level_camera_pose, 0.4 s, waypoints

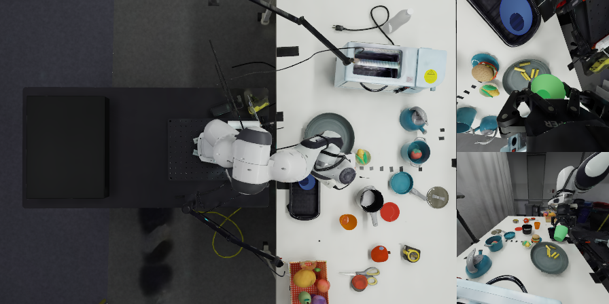R 462 1810 35, -4 95 30, -79 -22 57, 77. Camera 1992, 2 100 1, 100 -2 0
R616953259496595530421478557077

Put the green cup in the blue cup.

R614945243477597499430484570037
